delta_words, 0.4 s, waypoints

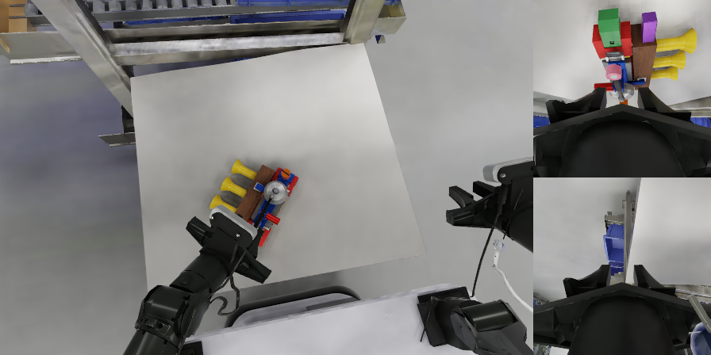R 362 587 142, -11 80 59, -98 2 -21, 32. L -33 637 81, 40 71 58, -82 -1 57, 36. Camera 750, 1 96 27, 100 -1 0

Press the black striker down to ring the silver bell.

R right 20 down 13 near 8 tipnear 3 cw 4 close 1 L right 1 down 2 near 1 tipaway 0 open 1
